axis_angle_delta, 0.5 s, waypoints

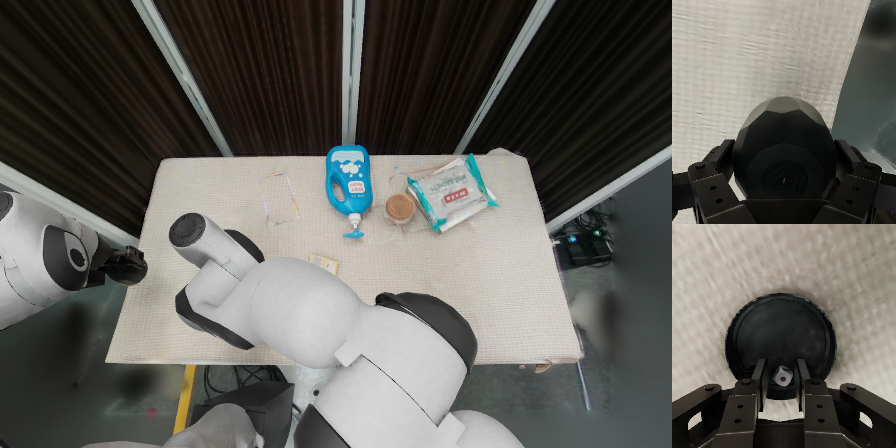R 382 294 32, 0 -1 -100, -94 35 0, 21. L 345 530 143, 0 0 -100, -28 96 0, 69. Camera 205 12 908, 37 4 -93, 10 -99 0

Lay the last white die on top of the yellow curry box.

right position: 0.0 0.1 0.0; rotation: 0.89 -0.45 -0.01 0.2; gripper: 0.0
left position: 0.0 0.0 0.0; gripper: 3.0
